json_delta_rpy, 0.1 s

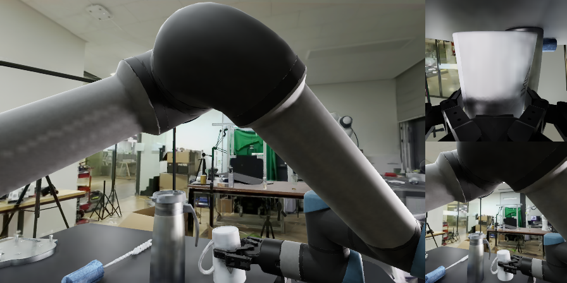R 634 -121 110, 14 99 -6, -99 14 0, 77. Camera 91 -325 350, 91 41 8, 41 -91 1

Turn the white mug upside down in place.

{"arm": {"position": {"x": -0.4, "y": 1.7, "z": -3.6}, "grip": 0.44}}
